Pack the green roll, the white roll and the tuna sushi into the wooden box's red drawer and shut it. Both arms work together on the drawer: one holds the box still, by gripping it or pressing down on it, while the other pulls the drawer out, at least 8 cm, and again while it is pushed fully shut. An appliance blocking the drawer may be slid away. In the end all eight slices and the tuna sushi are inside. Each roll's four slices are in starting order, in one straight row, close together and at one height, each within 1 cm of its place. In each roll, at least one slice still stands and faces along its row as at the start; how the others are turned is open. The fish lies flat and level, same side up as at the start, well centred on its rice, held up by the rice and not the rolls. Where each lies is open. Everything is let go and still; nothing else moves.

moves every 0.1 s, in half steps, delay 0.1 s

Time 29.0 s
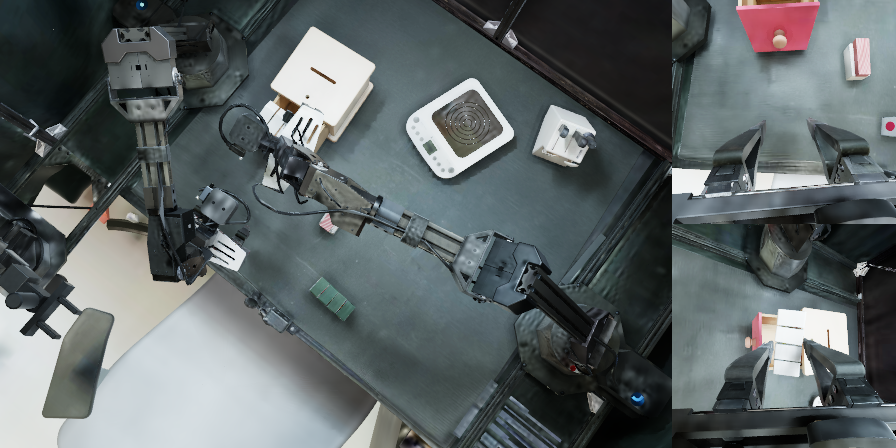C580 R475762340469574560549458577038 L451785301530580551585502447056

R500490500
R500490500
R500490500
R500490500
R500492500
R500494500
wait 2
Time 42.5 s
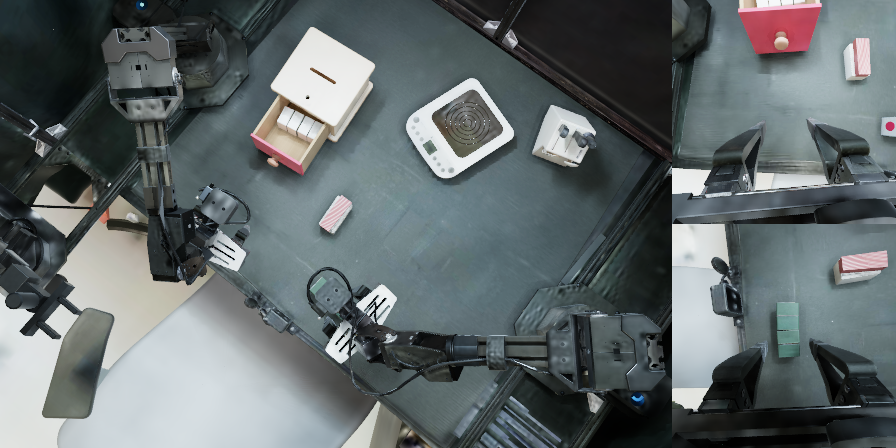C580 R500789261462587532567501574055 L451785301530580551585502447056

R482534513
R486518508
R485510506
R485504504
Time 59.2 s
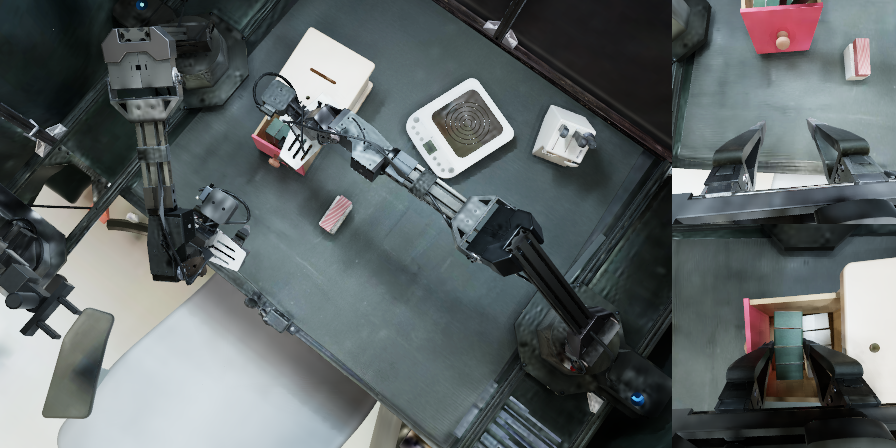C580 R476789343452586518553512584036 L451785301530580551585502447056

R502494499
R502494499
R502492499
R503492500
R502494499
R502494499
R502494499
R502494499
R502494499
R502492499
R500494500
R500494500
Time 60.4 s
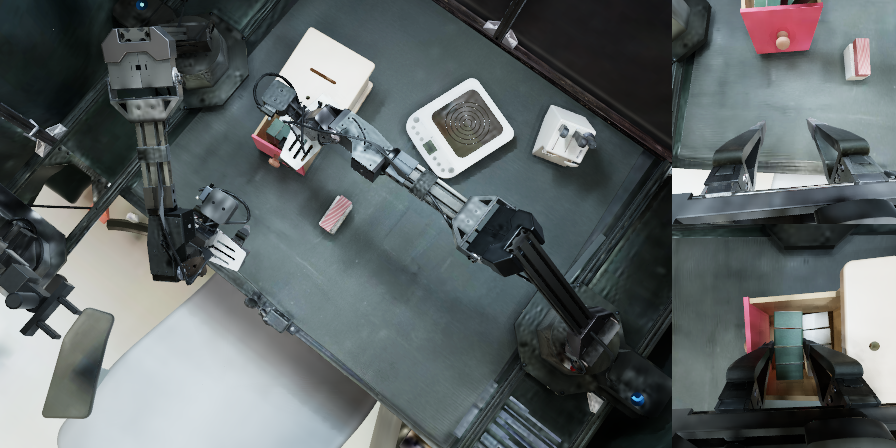C580 R476789342452586518553512584036 L451785301530580551585502447056

R498492501
R498494501
R498494501500500500514
R498494501500500500505
R497494502
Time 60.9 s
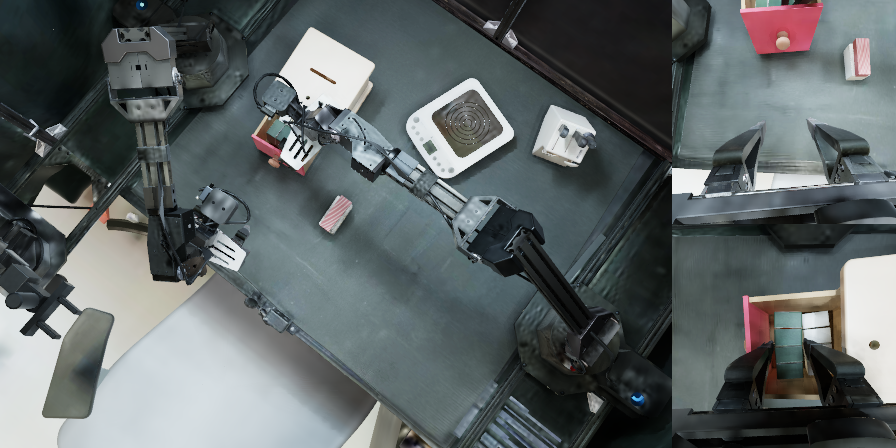C580 R476789342453586518553512584039 L451785301530580551585502447056

R494492502
R494494502
R494494502
R496492505
R496492505
R496470505
R498446507
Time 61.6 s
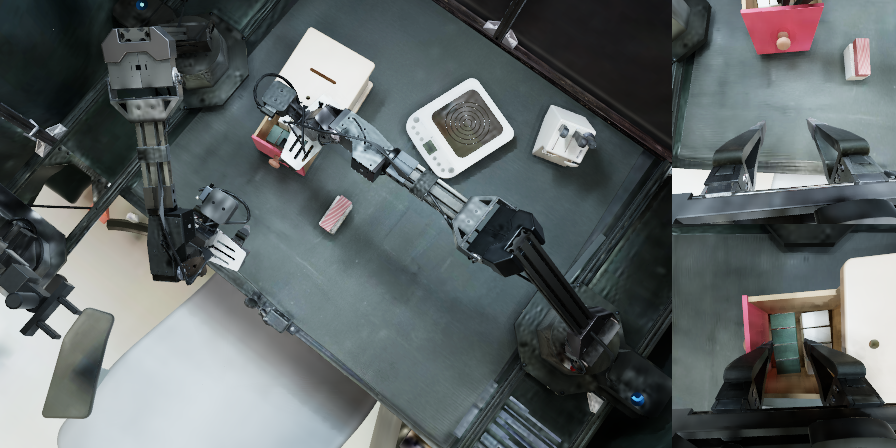C580 R477789342453587518553511584040 L451785301530580551585502447056

R497412510506502511500
R498388514510502517500
R513398508512490513500
R531426494511478504500
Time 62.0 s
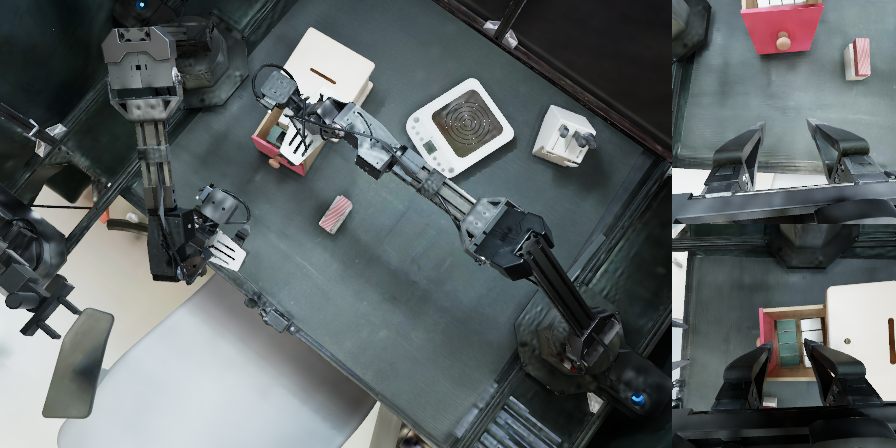C580 R476775342449583520551511585040 L451785301530580551585502447056

R547466480508460494500
R556496468504446485500
R563512458502440483500
R564520452499438486500
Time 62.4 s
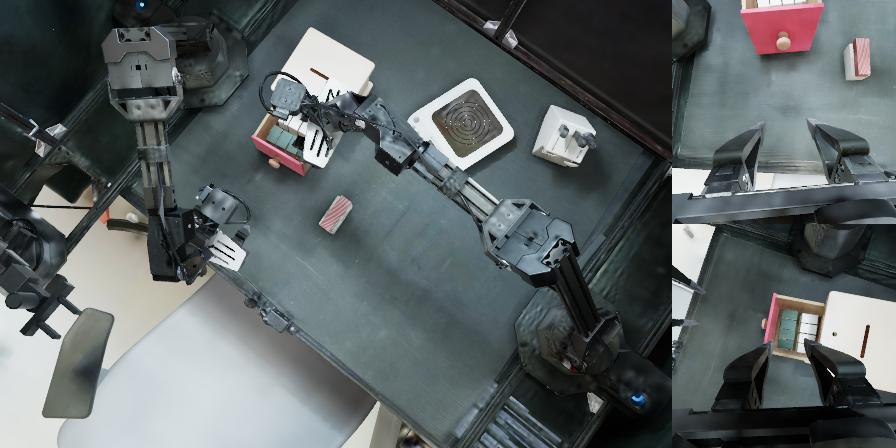C580 R484768338448585511526503597040 L451785301530580551585502447056

R565520449499436488500
R567522450497436490500
R565522449495436494500
R561524452493436498500
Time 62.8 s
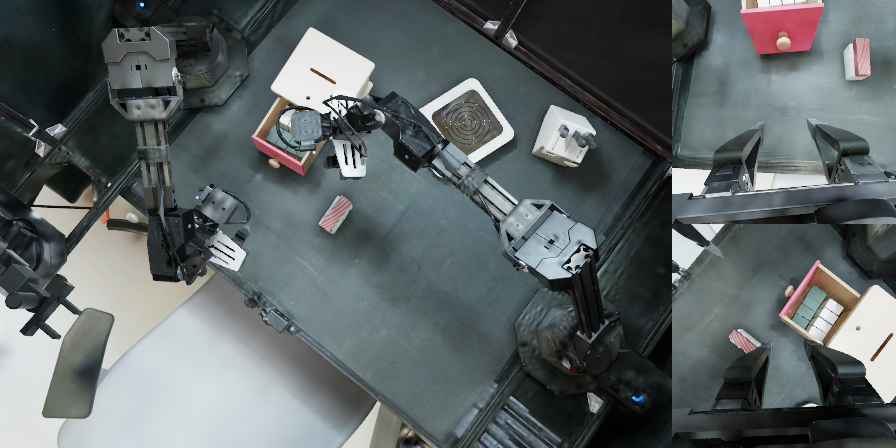C580 R495771329454588493484500599040 L451785301530580551585502447056

R552528453491436502500
R545530454490436503500
R534540452489436506500
R526548451489440508500
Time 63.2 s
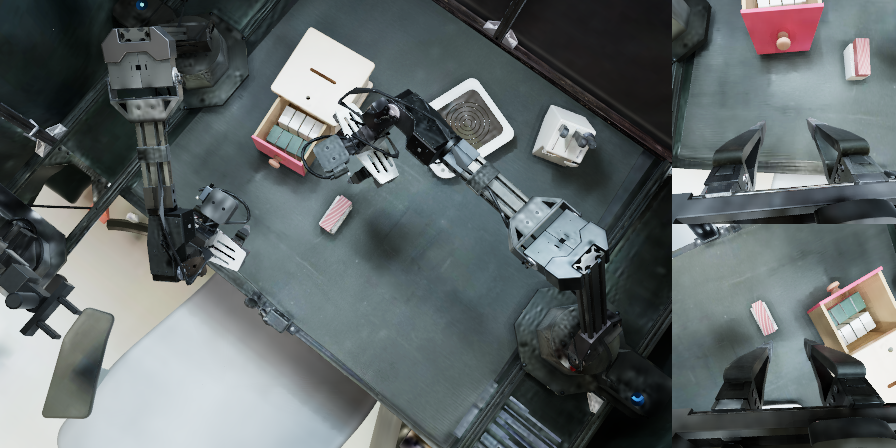C580 R503773321460588474444499583040 L451785301530580551585502447056

R514556459488452507500
R509560468485464504500
R504554479486476501500
R500544483488482501500
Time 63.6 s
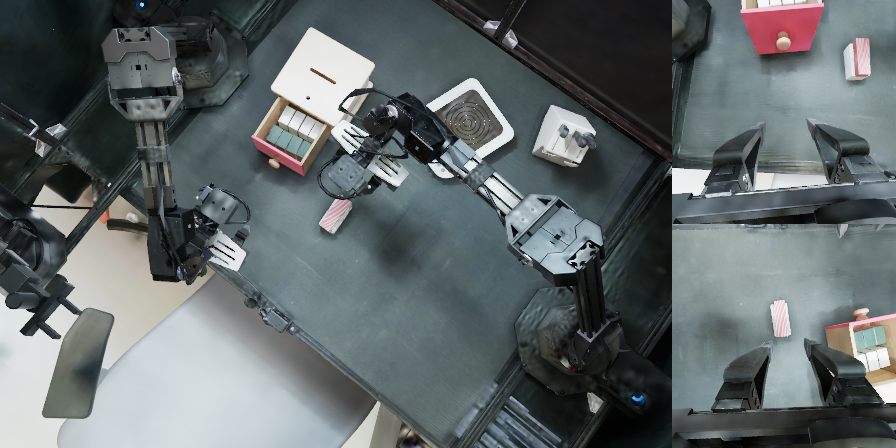C580 R505778315465585461423497563040 L451785301530580551585502447056

R497534490491486502500
R495530494493490500500
R496526495494494499500
R496522495494496499500
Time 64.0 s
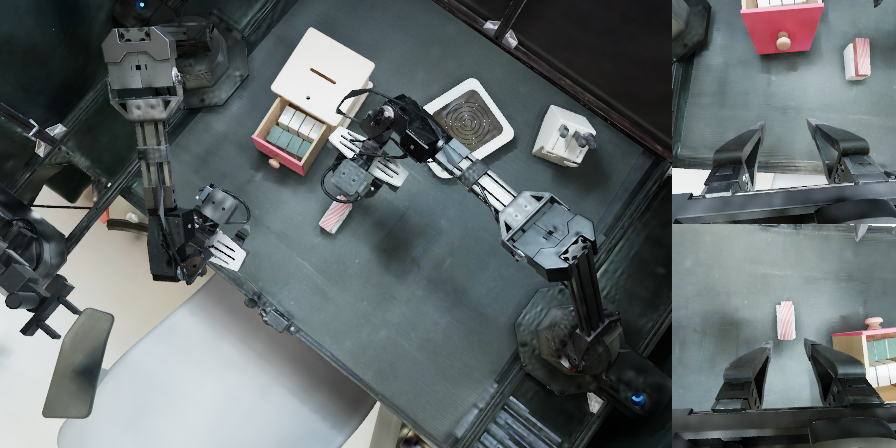C580 R506781313467584457418498557040 L451785301530580551585502447056

R496520498494498499500
R496520498494498499500
R496518498
R496518498
R496518498
R496518498
R496518498
R496518498
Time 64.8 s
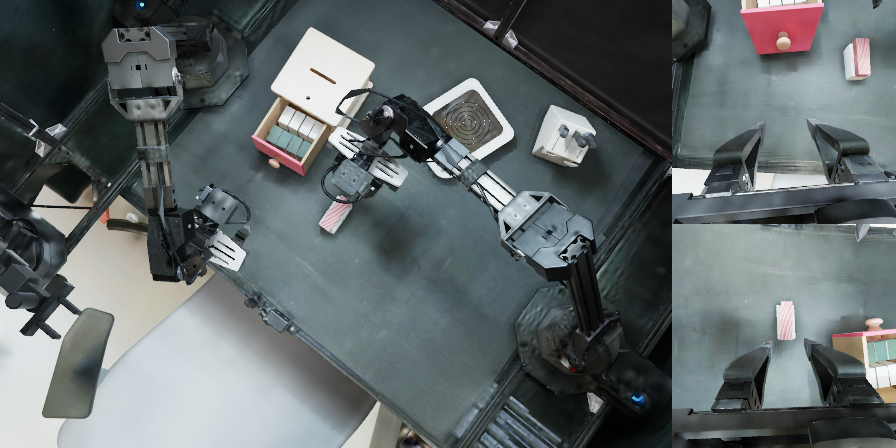C580 R505782313467584456418498557040 L451785301530580551585502447056

R499514498
R499508498
hold
hold
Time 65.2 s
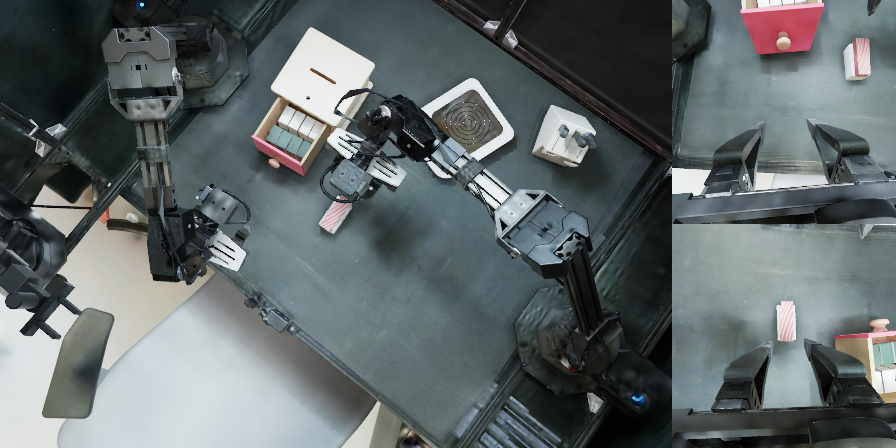C580 R505784313468583455417499556040 L451785301530580551585502447056

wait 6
R493524488500502500516
R485550476500502500516
R480572463499500498508
R477582452
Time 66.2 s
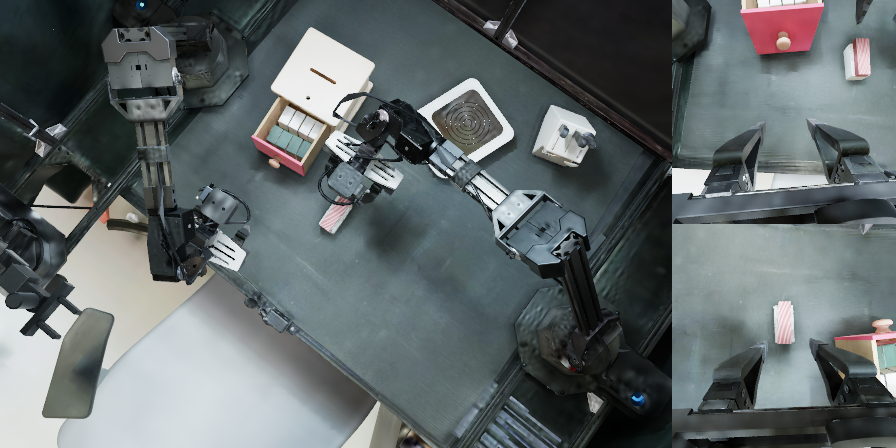C580 R503788312467583456418498557055 L451785301530580551585502447056

R483568458
R489554466
R496538475
R498528481
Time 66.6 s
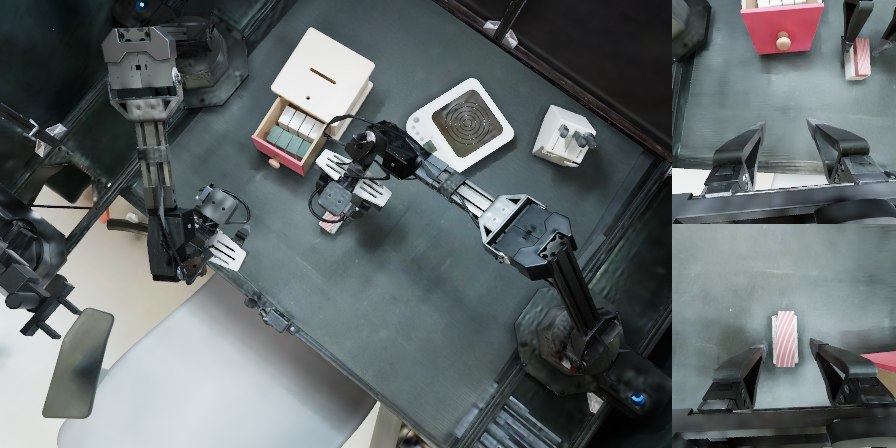C580 R499798307467583455418498557055 L451785301530580551585502447056

R500522483
R502520483
R504516485
R505512486
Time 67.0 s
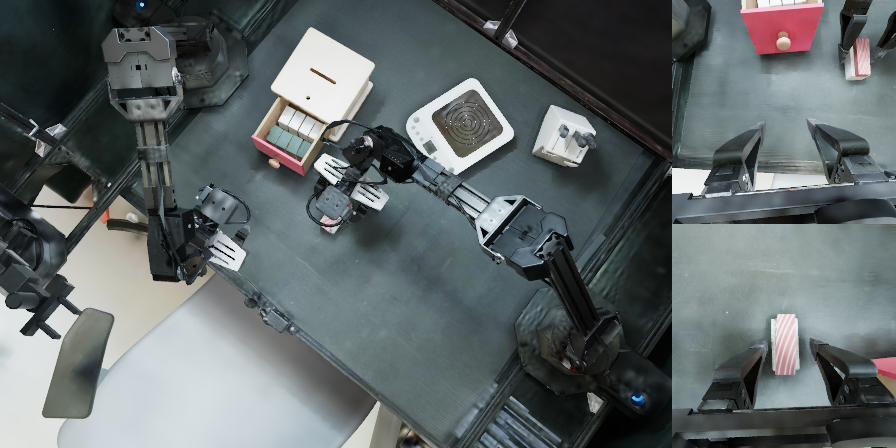C580 R498800305467583455418498557055 L451785301530580551585502447056

R506512488
R506510491
R506510491
R507508490
R506508491
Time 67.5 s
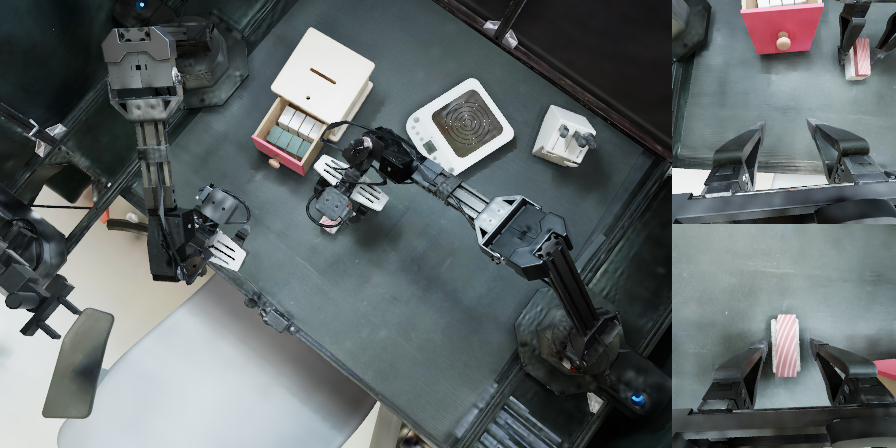C580 R498801305467583455418498557055 L451785301530580551585502447056

R506508491
R506508491
R506508491
R506508491
R506508491
R506508491
R506508491
R506508491
R506508491
R506508491
R506508491
R506508491
R506508491
R506508491
R506508491
R506508491
R506508491
R504506492
R501504494
R502504496
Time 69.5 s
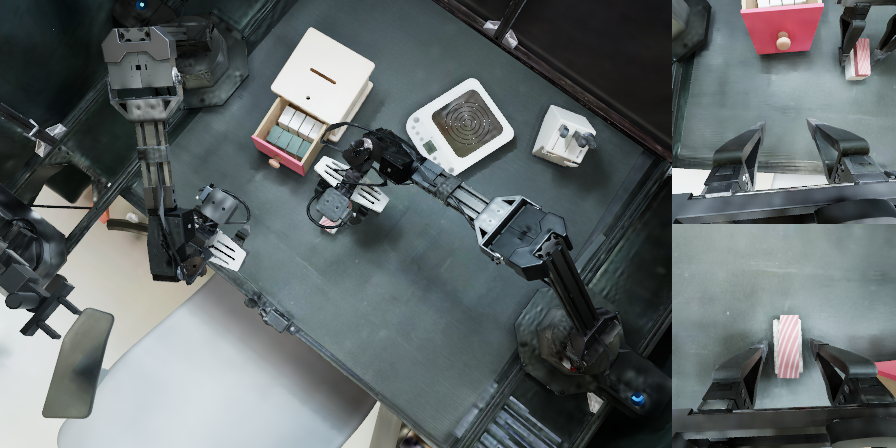C580 R499801305468583455418499557055 L451785301530580551585502447056

R502504496
R504504495
R502502496
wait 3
R499498498500502500468
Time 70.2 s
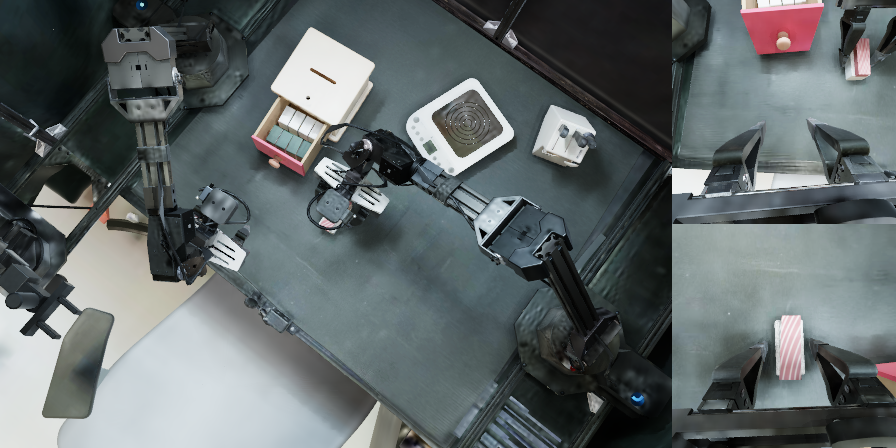C580 R499802304468583454418499557055 L451785301530580551585502447056

R500500500500500500468
R500498500500500500481
R500498500500500500489
R500498500500500500489
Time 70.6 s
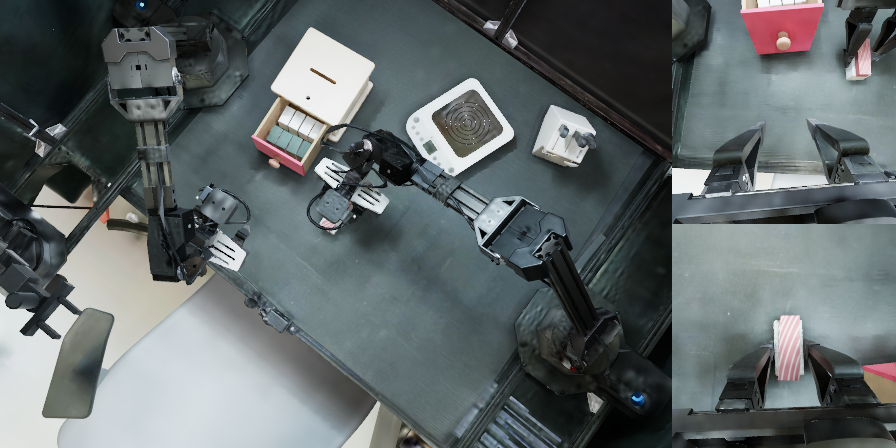C580 R499802304468583454418499557036 L451785301530580551585502447056

R500498500500500500489
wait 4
R500470503
R500442503
R491404514
R480376527505502504490
R473382540506526505490
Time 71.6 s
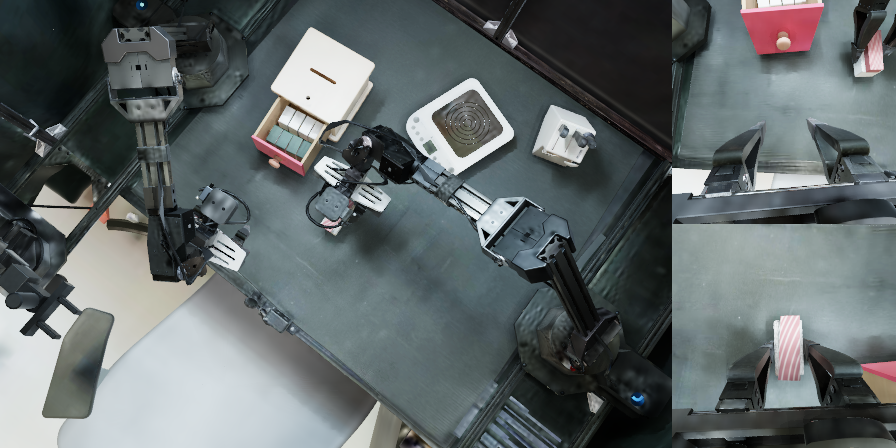C580 R499794303470583452417503556036 L451785301530580551585502447056

R471398549506552505490
R465412561506568505490
R465418571505574506490
R467426577504574505490
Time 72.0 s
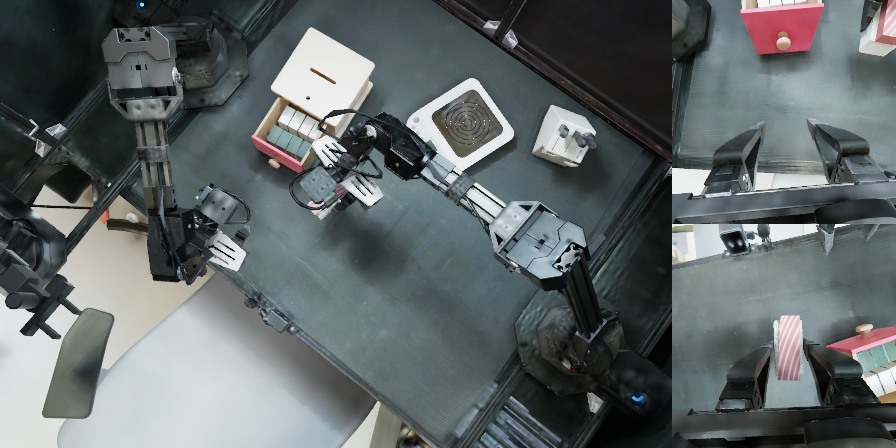C580 R494780309458583464438503578036 L451785301530580551585502447056

R465426581506574505490
R461426584509574506490
R458424584510574507490
R455434584510572507490
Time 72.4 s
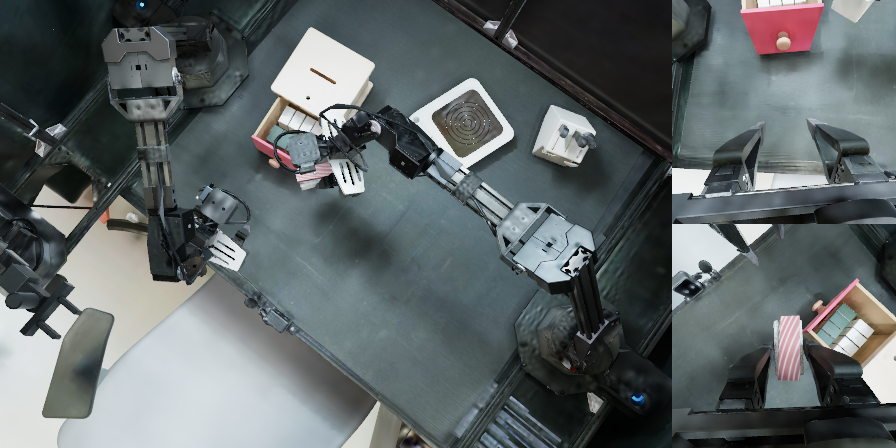C580 R489773321448584485480505598036 L451785301530580551585502447056

R453442580512570506490
R451464579511568504490
R453484578508568504490
R463494568508554504490
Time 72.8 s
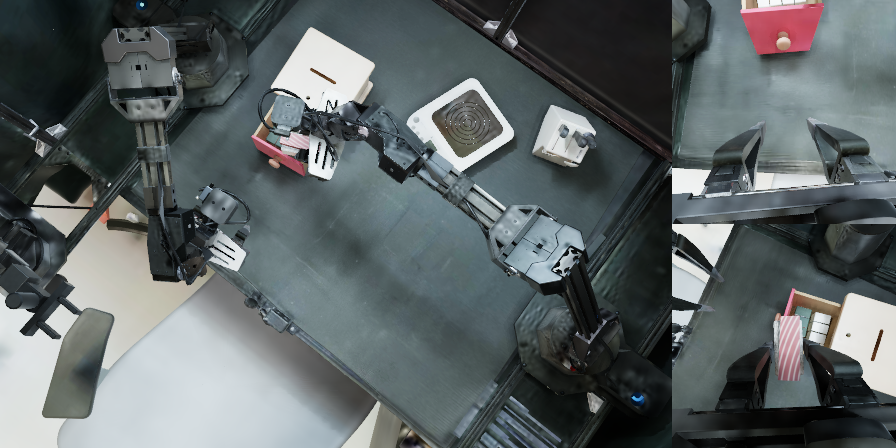C580 R482767333447584511525503597036 L451785301530580551585502447056

R470492557510540503490
R478488544508528504490
R481488534508520504490
R485484526508514504490
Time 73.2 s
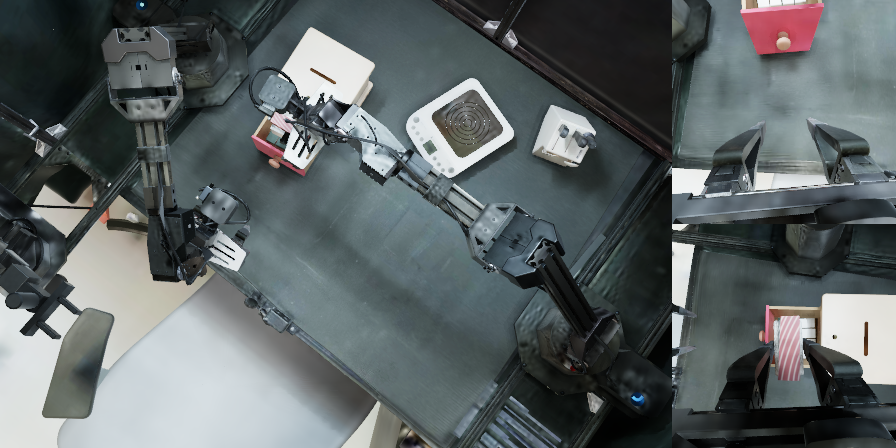C580 R478769340452584523547502588036 L451785301530580551585502447056

R487484522506512505490
R490484517505508504490
R494482515505504504490
R494480512505502504490
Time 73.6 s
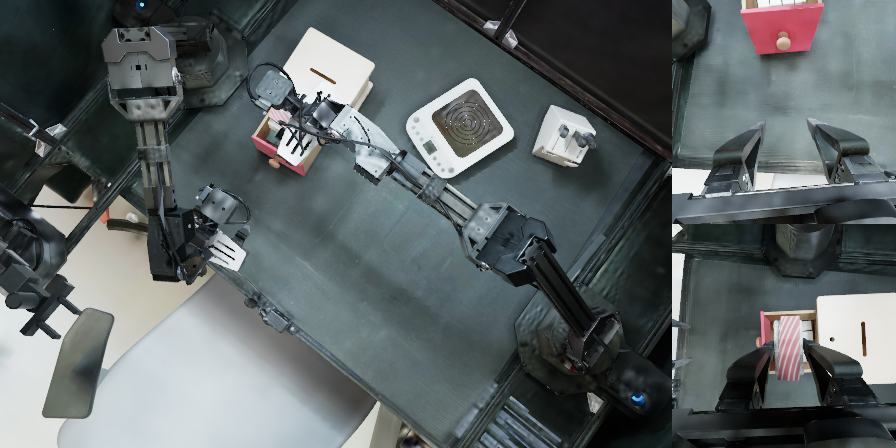C580 R477770343454584527553502585036 L451785301530580551585502447056

R496480511505502504490
R494480512506502505490
R493478510506502505490
R493478510505502506490
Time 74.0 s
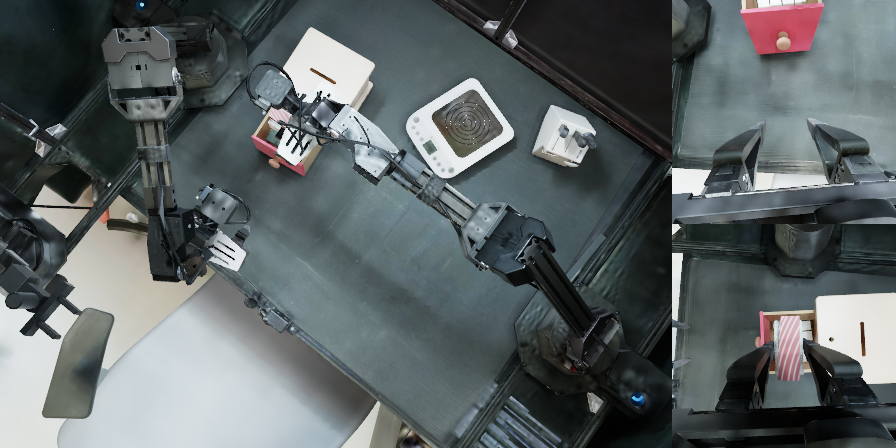C580 R477770343454584528553501585036 L451785301530580551585502447056

R494480509504502505490
R494480509504502505490
R494480509505502506490
R493480510505502506490
R494480509504502505490
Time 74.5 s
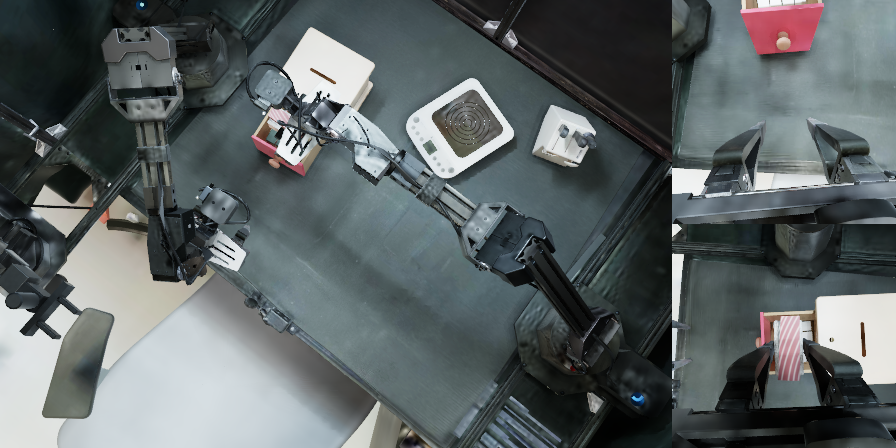C580 R476770343454584528553501585036 L451785301530580551585502447056

R496482508
R496482508505502504490
R494480509506502505490
R496482511506502505490
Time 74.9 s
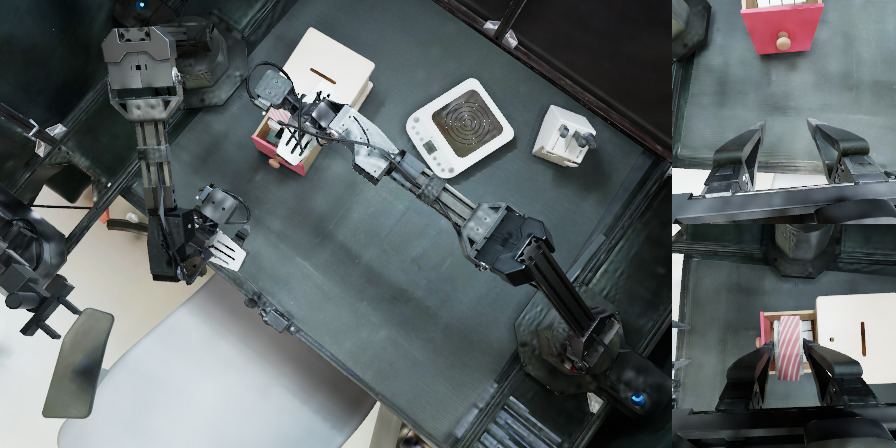C580 R477770343454584528553501585036 L451785301530580551585502447056

R496482508504502505490
R496482508
R496480508
R497480510504500505490
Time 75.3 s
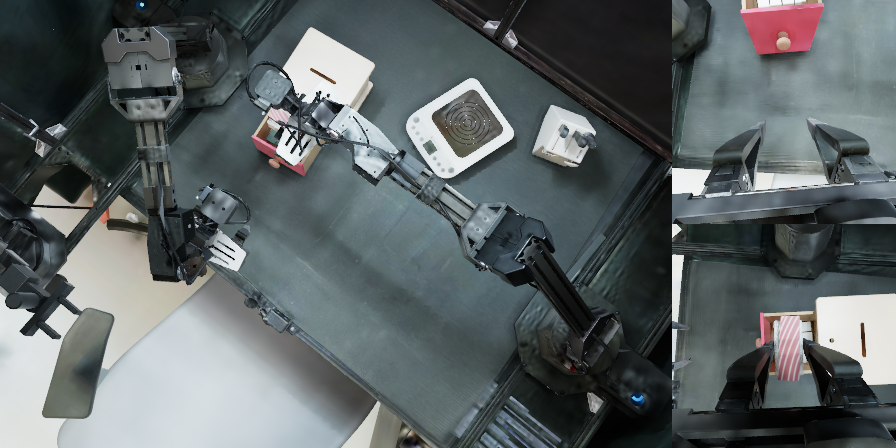C580 R476770343454584528553501585036 L451785301530580551585502447056

R497480510504502505490
R497480510505502504490
R497478512505502504490
R497480510505502504490
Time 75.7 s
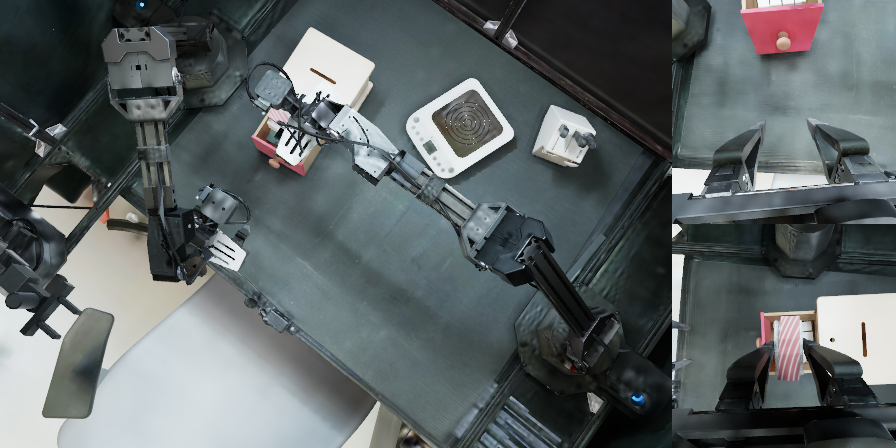C580 R476770343454584527553502585036 L451785301530580551585502447056

R496480511506502505490
R496480511505502506490
R494480509504500505490
R497480510
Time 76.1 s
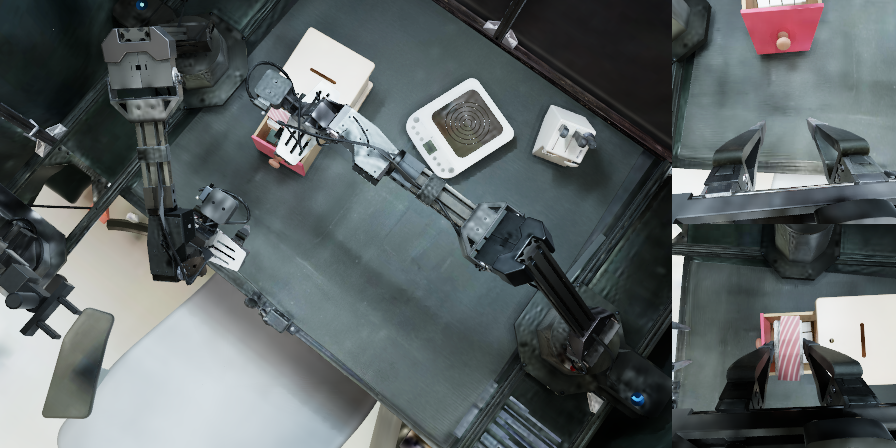C580 R476770343453584528553501585036 L451785301530580551585502447056

R497480510505502504490
R497480512506502505490
R497480512506502505490
R497480510505502504490
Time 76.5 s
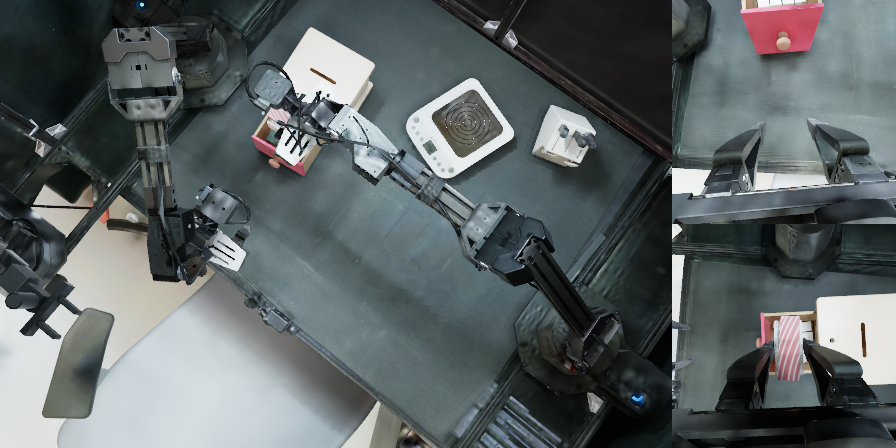C580 R476769343453584528553502585036 L451785301530580551585502447056

R499482508
R499482508
R496482508
R496482508504500505490
R496482508504500505490
R497482510504502505490
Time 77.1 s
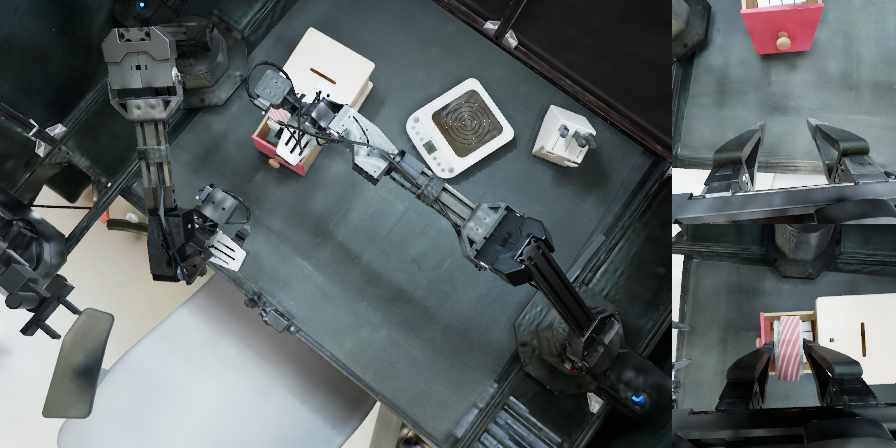C580 R476770343454584528553502585036 L451785301530580551585502447056

R498482511505502504490
R498482511505500504490
R498500511506500505490
R500520513508500507490
R501530512508498507490
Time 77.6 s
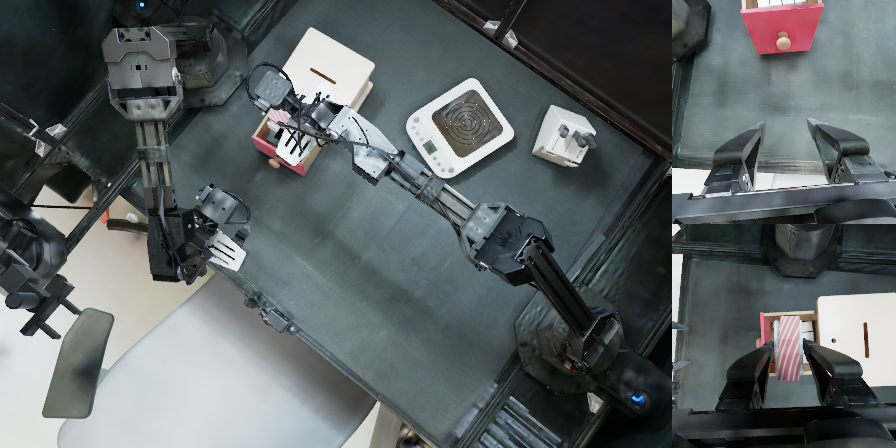C580 R476772343453584527553502585036 L451785301530580551585502447056

R501526512509498508490
R500518513509500508490
R498510514508500507490
R497502512506500505490
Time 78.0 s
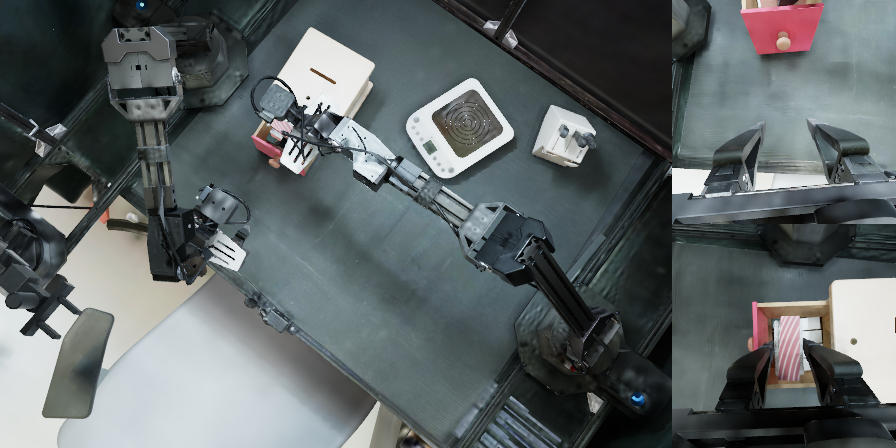C580 R476783343453584528552501585036 L451785301530580551585502447056

R500504513505502504490
R500506513
R501508512
R500506510
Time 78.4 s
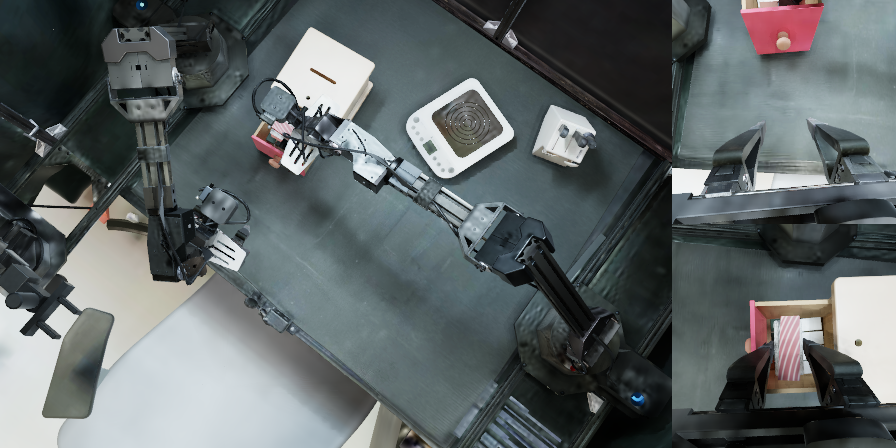C580 R476785343452583529552501585036 L451785301530580551585502447056

R500508510
R500502510
R500498510
R500496510
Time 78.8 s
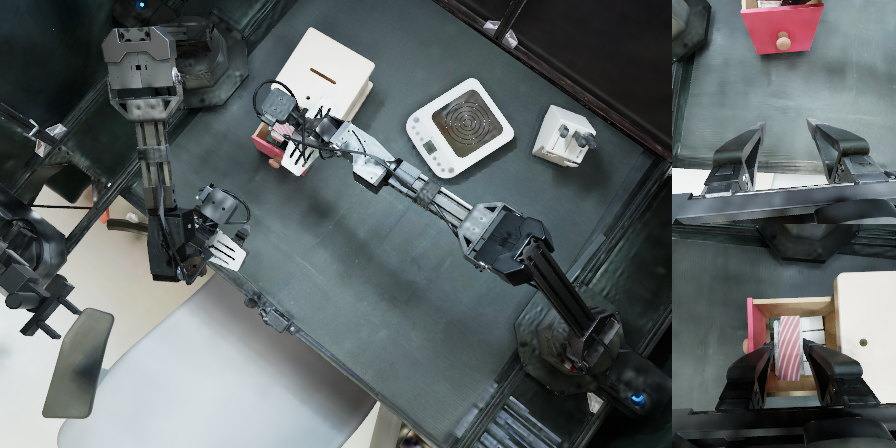C580 R476787343452583529552501585036 L451785301530580551585502447056

R500496510
R500496510
R500496510
R500496510
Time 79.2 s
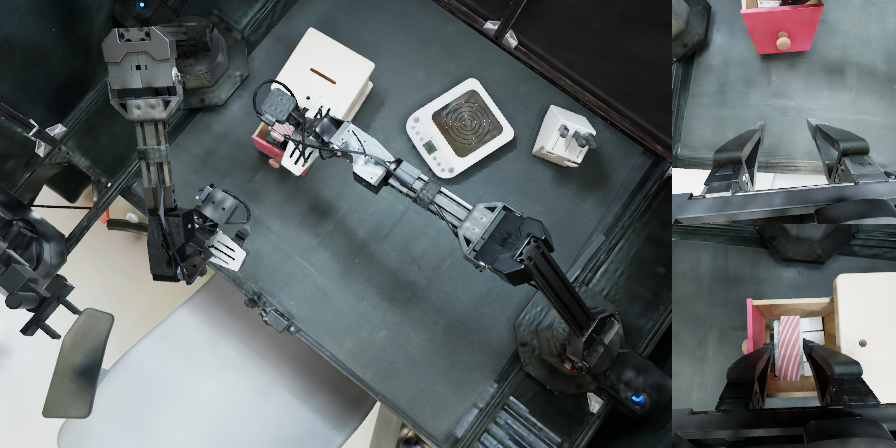C580 R476787343452582529552501585036 L451785301530580551585502447056

R500494510
R502492509
R500492510
R499494506
R499494506
R499494506
R500494507
R500492507
R500494507
R500494507
R499494506
R500496503
R500496503
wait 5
R498496501500500500514
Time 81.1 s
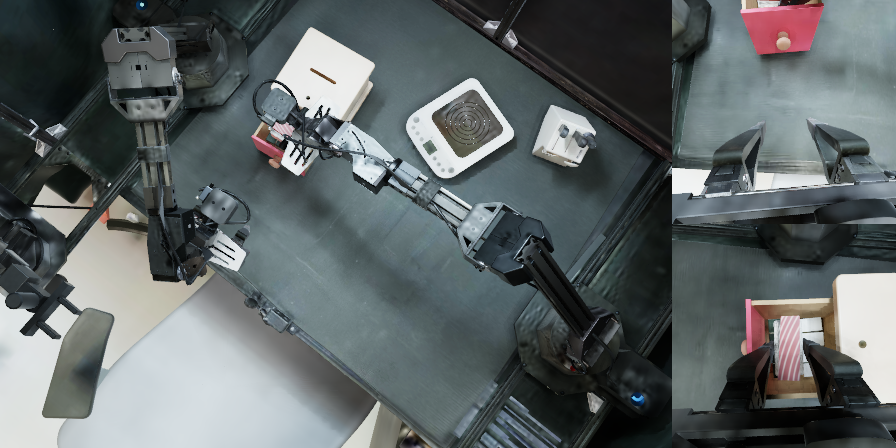C580 R476787344451582530552500585036 L451785301530580551585502447056

R498496501498500501505
hold
hold
hold
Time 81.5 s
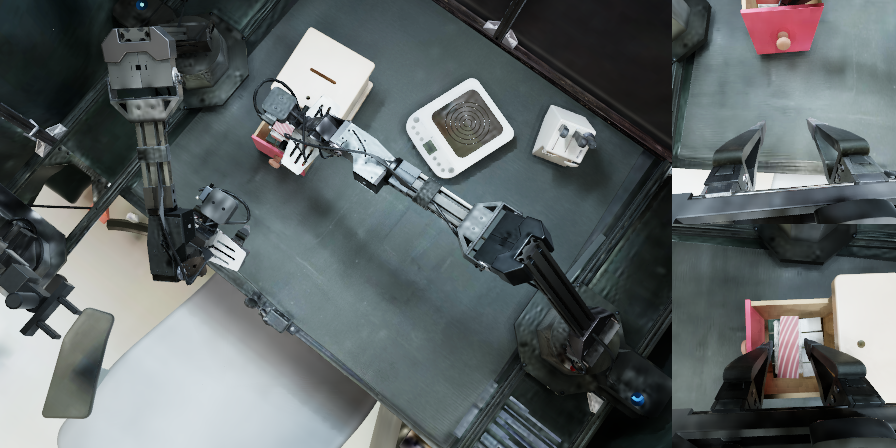C580 R476787344451582529552501585040 L451785301530580551585502447056

R500496503
hold
hold
hold
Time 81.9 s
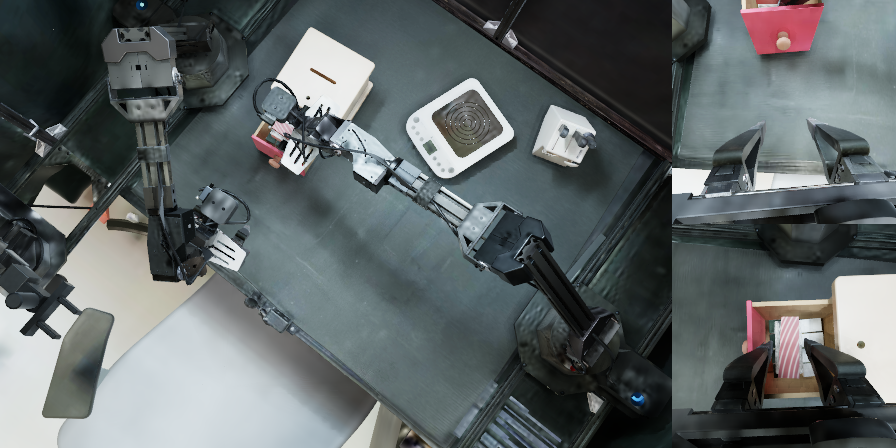C580 R476786344451582529552501585040 L451785301530580551585502447056

R500474500
R500442500501500502500
R501408504504500505500
R500380503505500506500
R517366520503502510500
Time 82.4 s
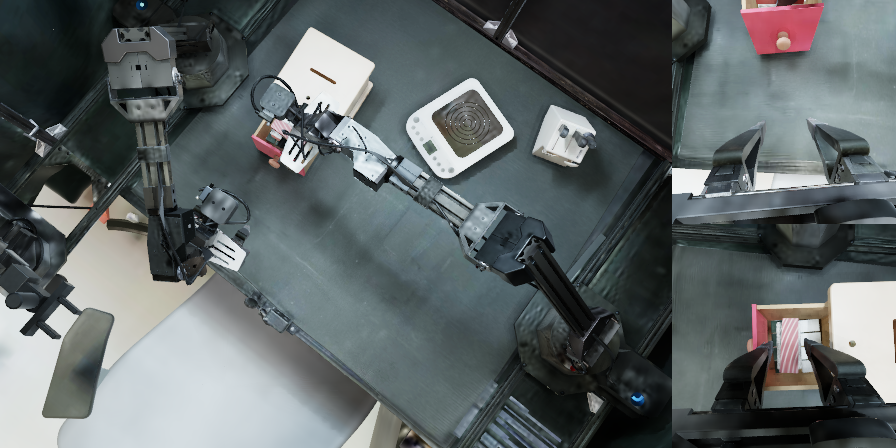C580 R476780343451583528552501586040 L451785301530580551585502447056

R538372534500502513500
R577414567492502516500
R607448590484502519500
R607476587483504518500
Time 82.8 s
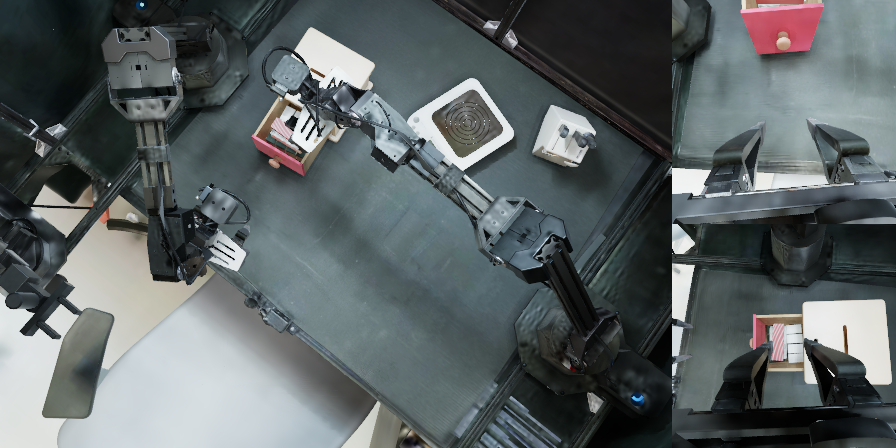C580 R483764350445580525550507586040 L451785301530580551585502447056

R595492571484506515500
R560492537487502512500
R535490516490500510500
R521492504493498508500
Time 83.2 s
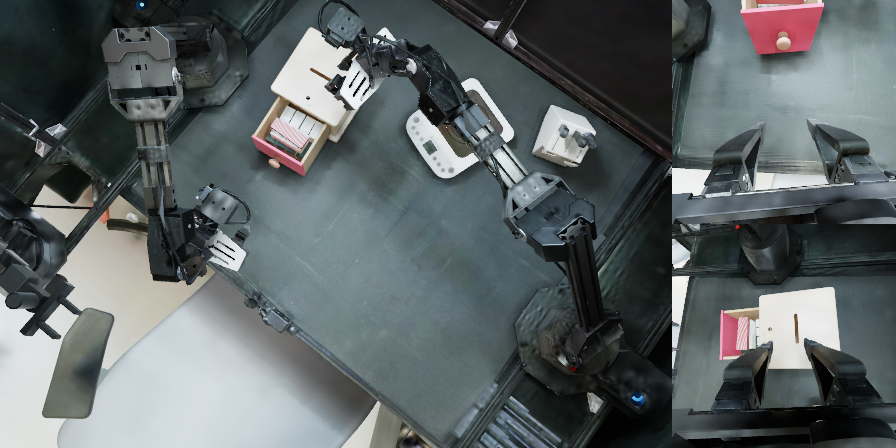C580 R498763364440577521552518584040 L451785301530580551585502447056

R517496502495500504500
R516496501
R515498504497500502500
R509496498
